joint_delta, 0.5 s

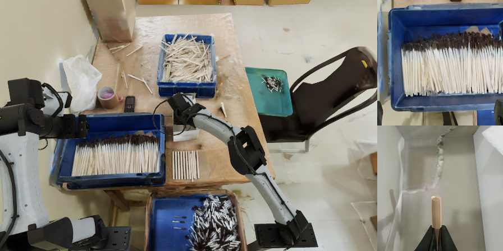R joints 40 150 130 -39 20 34, 511 29 71, 59 6 -80, 3 -100 -5, 6. L joints 13 76 98 -84 6 11, 270 376 355, 48 0 -88, 2 -100 1, 98. Camera -112 26 950, 55 -2 -84, -2 -100 1

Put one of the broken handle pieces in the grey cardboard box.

R499510477518493497496 L500500500500500500501
